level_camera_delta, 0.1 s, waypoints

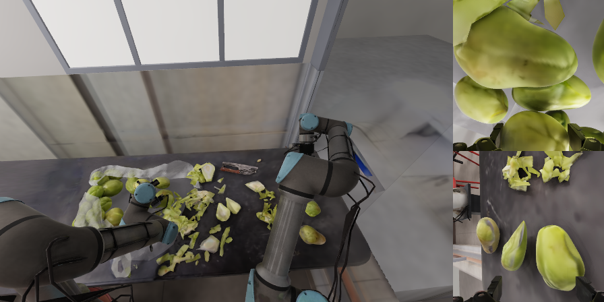R 421 847 652, 1 73 -69, -1 69 73, 87. L -434 869 580, -39 74 55, -74 10 -67, 78. Camera 974, -1 71 70, 100 1 0

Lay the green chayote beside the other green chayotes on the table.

R500476500501501500501 L507473484500501500460
